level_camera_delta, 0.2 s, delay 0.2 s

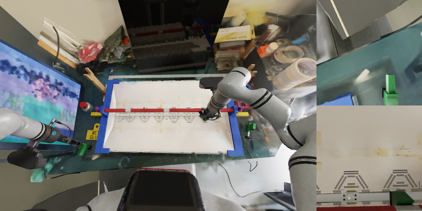R 203 670 176, 0 100 -7, 100 0 -2, 12. L -427 608 52, -3 100 -8, -95 0 32, 36. Camera 750, -6 94 35, 100 6 0

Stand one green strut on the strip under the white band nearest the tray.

R500493500500500499488 L500500500500500500499
